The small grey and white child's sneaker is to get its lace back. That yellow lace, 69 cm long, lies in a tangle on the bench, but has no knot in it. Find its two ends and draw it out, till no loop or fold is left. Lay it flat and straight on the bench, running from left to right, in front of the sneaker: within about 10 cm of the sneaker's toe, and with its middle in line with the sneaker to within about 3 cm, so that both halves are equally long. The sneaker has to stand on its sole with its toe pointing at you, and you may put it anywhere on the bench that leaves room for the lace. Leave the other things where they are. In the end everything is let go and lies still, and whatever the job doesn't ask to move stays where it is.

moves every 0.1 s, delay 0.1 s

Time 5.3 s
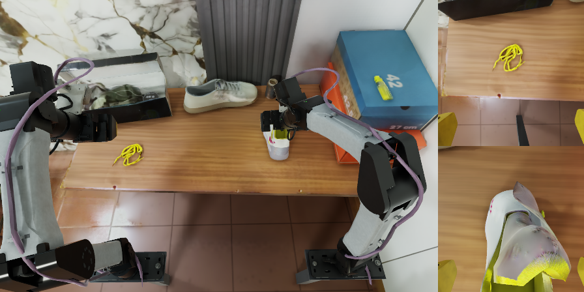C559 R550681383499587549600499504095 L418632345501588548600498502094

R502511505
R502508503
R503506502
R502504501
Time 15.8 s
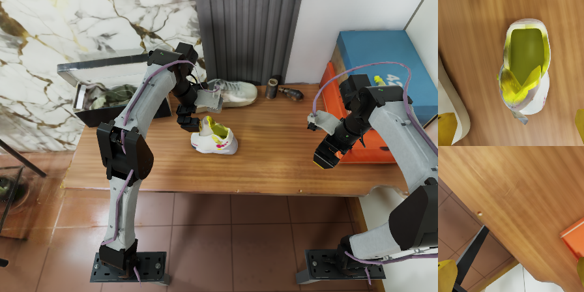C559 R576665346487599509565502576093 L485668382537593501480509402094

R502501498 L501502497
R502501499 L501501498
L500502499
L499502499
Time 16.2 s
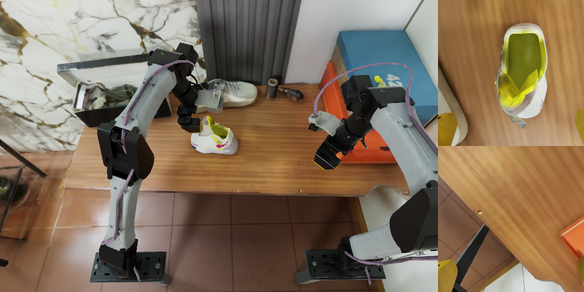C559 R576665346487599510565501576093 L486668382538592499480507402094

L499502499
hold
hold
hold
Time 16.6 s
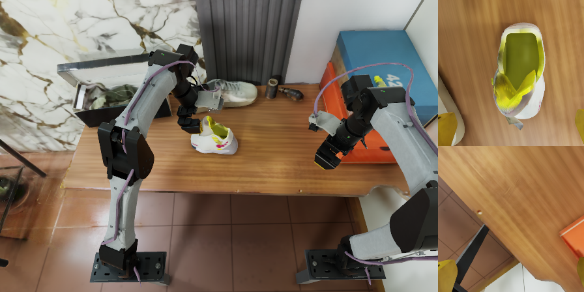C559 R577665346487599510565501576093 L486669381538593498480506402094

L500498502
L500498502
L500498502
L504509501499500501500
L509520500497500502500
L512529499496500503500
L512534498495500503500
L511531498496500503500
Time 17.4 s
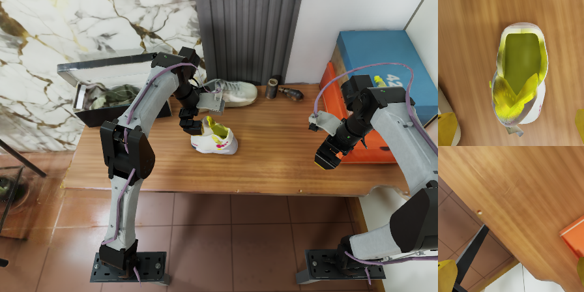C559 R577665346487599510565501576093 L487673381537593496481503402094

L507520500498500502500
L505515502499499502500
L505514501
L505516500498500503500
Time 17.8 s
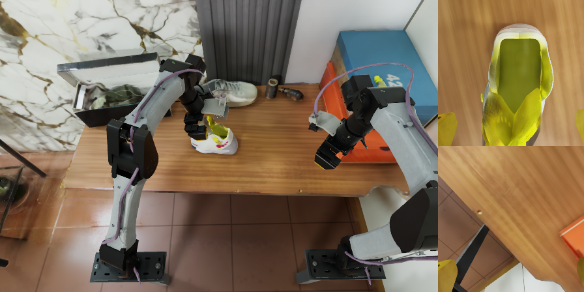C559 R577665346487599510565501576093 L490679380537593493481500402094

L505517499498501503500
L505516499498501503500
L504513500499500503500
L504513500
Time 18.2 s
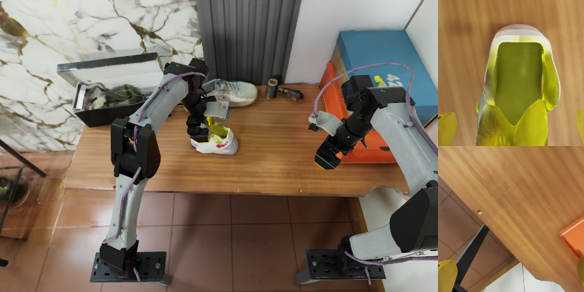C559 R577665346487599510565501576093 L491682380536593491481498402094

L503511499499500503500
L501511499499501503500
L500509499499501503500
L499507500
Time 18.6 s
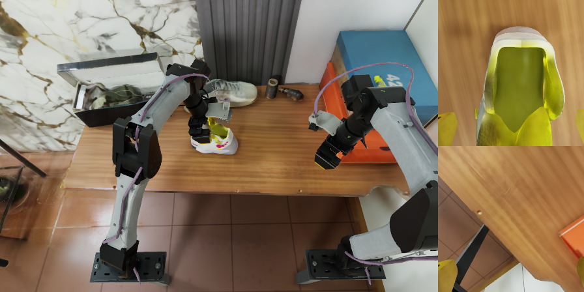C559 R577665346487599510565501576093 L492684380536593491482497402094

L500506500
L500505500
L500504500
hold
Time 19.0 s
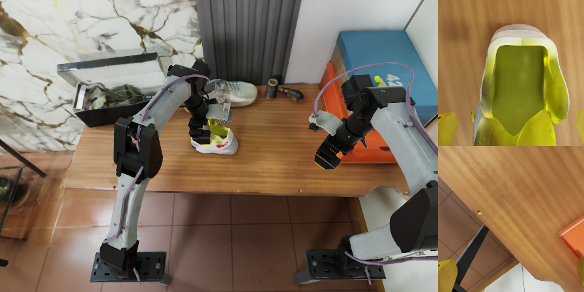C559 R577665346487599510565501576093 L492685380535593490482496402094

hold
L499498500
hold
hold
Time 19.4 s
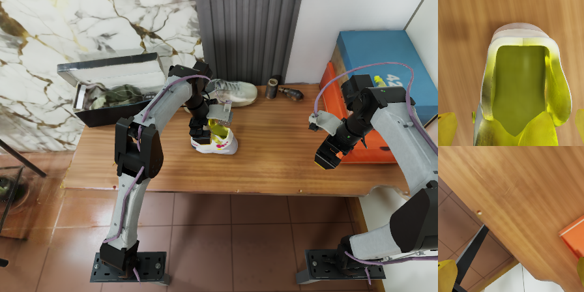C559 R577665346487599510565501576094 L492686380533594490481496402094

L500499499500500500460
L500499499500500500460
L500499500500500500460
L500499500500500500464
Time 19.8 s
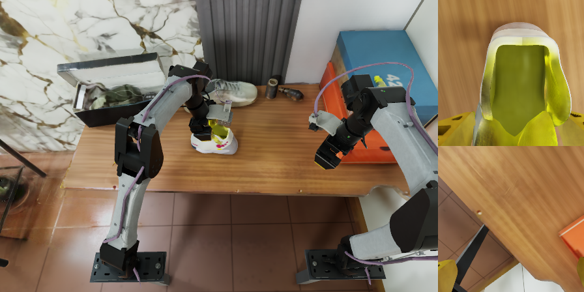C559 R577665346487599510565501576094 L492686380533594490481496402065

L500499500500500500464
L500499500500500500464
L500494500501500499490
L500488500
L500483500503499498490
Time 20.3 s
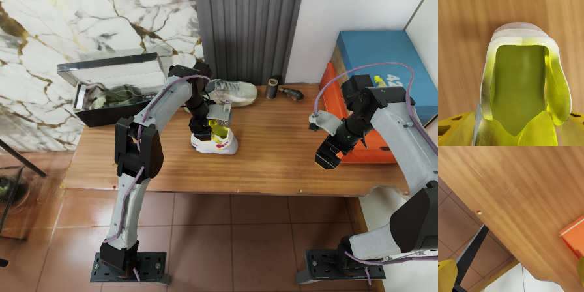C559 R577665346487599510565501576094 L492686380533594490481496402065

L500478500504499498490
L500481501504499498490
L501481501504500498490
L501481501504500497490
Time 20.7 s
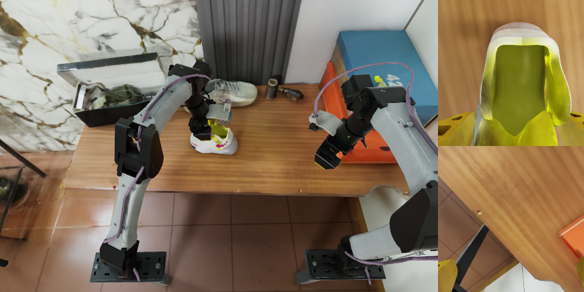C559 R577665346487599510565501576094 L492685380533594490481496402065

L501481501504500497490
L502481502504500497490
L502481502504499497490
L502481502504499497490
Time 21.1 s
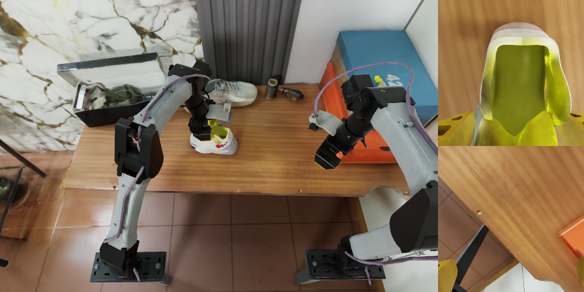C559 R577665346487599510565501576094 L491685379532594490481496402065

L501483502504500497490
L501489502503500498490
L502496501
L502502501
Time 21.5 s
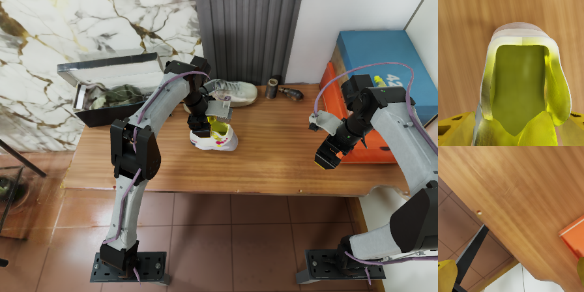C559 R577665346487599510565501576094 L492680380534594493481500402065

L501503501
L501503501
L502503501
L502503501
L501504501
L500505500
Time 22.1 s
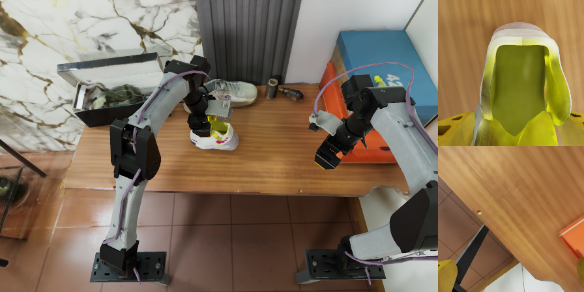C559 R577665346487599510565501576094 L492679380535594494481501402065

L500505500
L500505499
L500505499
L500505499
L496505499496487503490
L492505499495474506490
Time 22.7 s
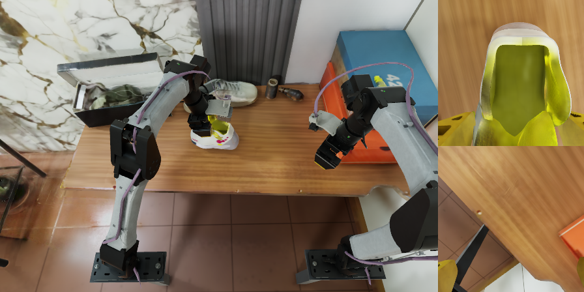C559 R577665346487599510565501576094 L492679380535593494481501402065

L489505499494462508490
L486498500496457510490
L487487504501454509490
L485483506503452509490
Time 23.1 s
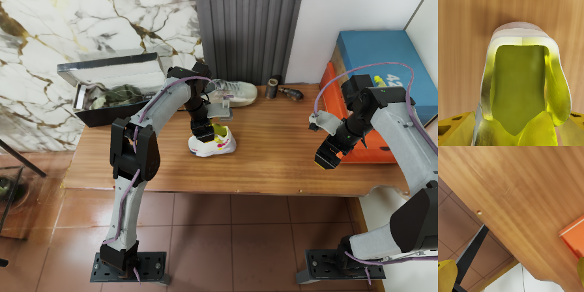C559 R577665346487599510565501576094 L490685379530595495514490401065

L484486506504451508490
L484488507504450508490
L484489507505450507490
L484488507507450506490
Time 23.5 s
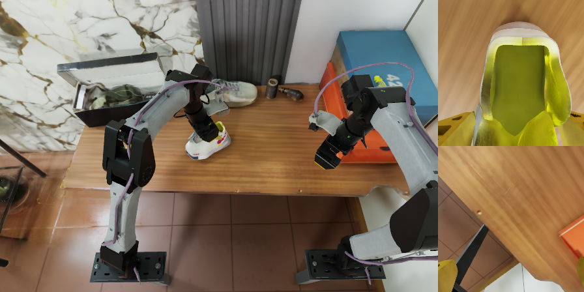C559 R577665346487599510565501576094 L487684378523597503551491414065

L481489508508449505490
L478489509510449505490
L478490510511448504490
L478490510512448504490
